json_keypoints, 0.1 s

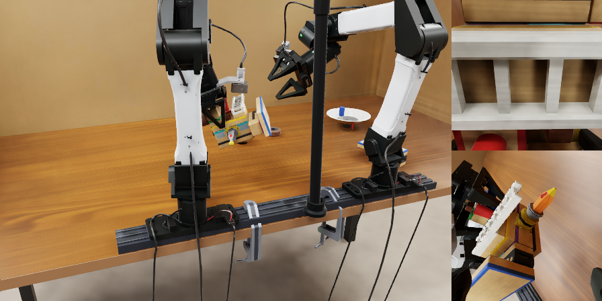R 251 -62 236, 5 84 -54, 40 -52 -76, 83. L 216 111 172, -15 -34 -93, -93 38 1, 63. Camera -722 420 517, 87 -30 -40, -33 -95 -1
{"right": {"points": [244.9, -162.3, 301.2, 230.6, -35.1, 275.1, 271.7, -88.3, 197.0]}, "left": {"points": [233.8, 150.8, 284.0, 177.2, 126.2, 173.0, 254.3, 94.9, 171.8]}}

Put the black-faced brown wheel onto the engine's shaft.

{"right": {"points": [273.7, -169.6, 308.8, 263.9, -49.9, 257.1, 320.1, -115.1, 199.4]}, "left": {"points": [233.5, 150.7, 284.2, 195.8, 118.7, 172.8, 235.4, 102.6, 172.2]}}
